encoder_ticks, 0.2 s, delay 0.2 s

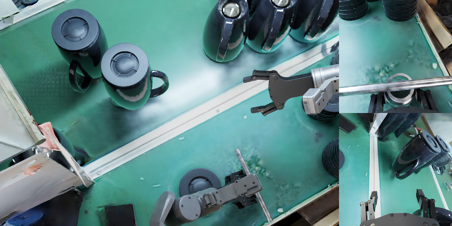R joints 12 76 -48 -86 17 -47 24, 374 -255 219, 37 85 -36, 80 -9 60, 72. L joints -6 10 56 -82 13 14 -44, 196 -185 32, -11 -81 -58, -99 13 1, 50. Camera 197 61 1087, 25 -14 -96, -48 -88 0
2186,2913,1502,1073,2241,1511,2321,72,1980,2159,2689,1119,2196,2206,1544,50

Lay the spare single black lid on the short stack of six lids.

2181,2920,1501,1090,2208,1442,2329,65,1925,2122,2655,1142,2175,2232,1526,8
